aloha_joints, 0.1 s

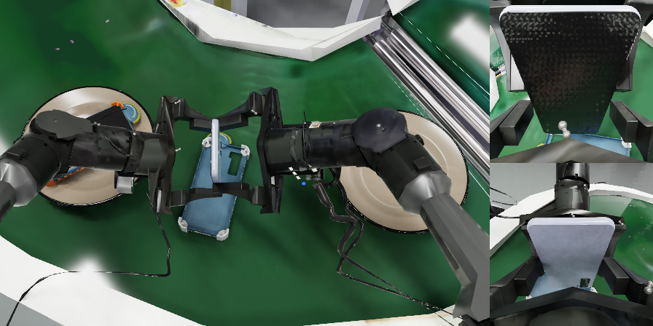R joints 26 107 -80 68 56 66, 317 61 206, 0 87 -49, 96 14 26, 75. L joints -7 94 -54 -77 57 -49, 322 79 173, 26 -84 -47, -95 -15 -26, 83. Camera 11 8 871, 41 3 -91, 14 -99 3
[-0.124, 1.646, -0.940, -1.344, 0.996, -0.861, 0.99, 0.461, 1.876, -1.399, 1.195, 0.984, 1.157, 0.89]

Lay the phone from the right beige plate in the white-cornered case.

[-0.116, 1.645, -0.956, -1.317, 1.005, -0.879, 1.00, 0.461, 1.876, -1.399, 1.195, 0.984, 1.157, 0.75]
